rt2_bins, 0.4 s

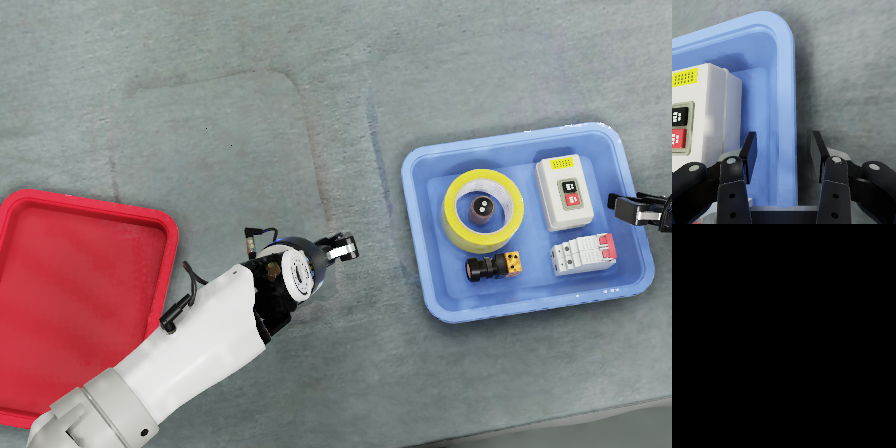R 451 -426 31, 51 31 -81, -4 -93 -38, 48. L 454 9 83, 37 -35 -86, 0 93 -38, 41. Camera 191 43 1159, 26 -5 -96, -19 -98 0

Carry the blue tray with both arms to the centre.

0 128 127 128 128 128 129 247 128 128 128 128 128 128 132
